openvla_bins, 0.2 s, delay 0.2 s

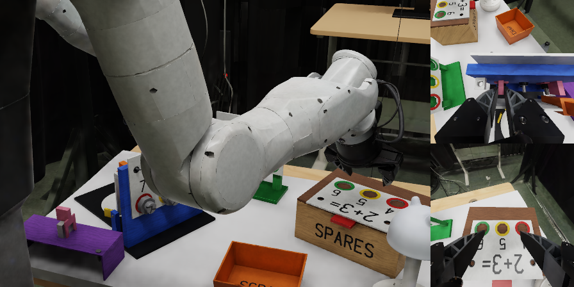R 280 64 994, 36 56 75, 78 26 -57, 69. L -82 37 1085, 32 95 7, -73 29 -62, 9. Camera 611, 0 -91 -42

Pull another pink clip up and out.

128 128 128 128 128 128 224 127 108 119 128 128 128 0
